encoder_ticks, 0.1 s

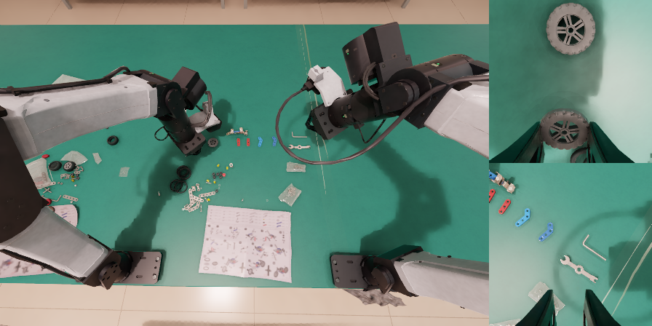R joints 21 85 68 -45 -7 -12, 331 -161 159, 39 28 -88, 58 -82 0, 22. L joints -26 108 74 -52 -1 23, 319 159 45, 6 -1 -100, -74 -67 -4, 33. Camera 52 -3 556, 39 2 -92, 2 -100 -1
2285,3020,2822,1536,1968,1907,22,1757,3281,2887,1458,2037,2305,33

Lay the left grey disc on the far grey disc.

2285,3020,2822,1536,1968,1907,23,1724,3397,3060,1399,2049,2059,29
